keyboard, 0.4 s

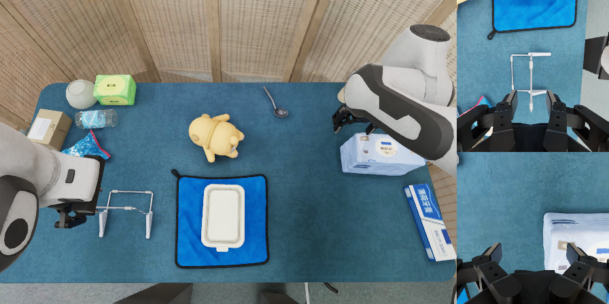R 363 694 336, -2 99 -13, 100 1 -6, 85. L -290 559 108, 0 100 0, -3 0 -100, 38. Camera 849, 0 93 36, 100 0 0

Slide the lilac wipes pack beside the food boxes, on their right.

R> d98 f1 w18 k6
